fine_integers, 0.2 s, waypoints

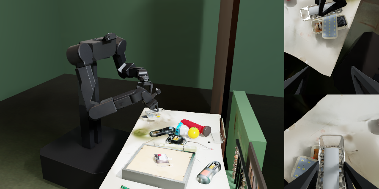R 502 70 73, 35 49 -80, 82 -57 0, 45. L 362 192 111, 40 -50 -77, -78 -63 0, 75. Base. Camera 1230 -1481 803, -44 83 -34, 88 47 0
50189,7022,7259,-24168,-12684,-8144,4482,36158,19214,11132,24447,-11689,8863,7472,0,0,0

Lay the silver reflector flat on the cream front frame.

48252,7318,6737,-24145,-12588,-8175,3438,36154,19211,11102,24489,-11636,8785,7578,-19,-2,-7
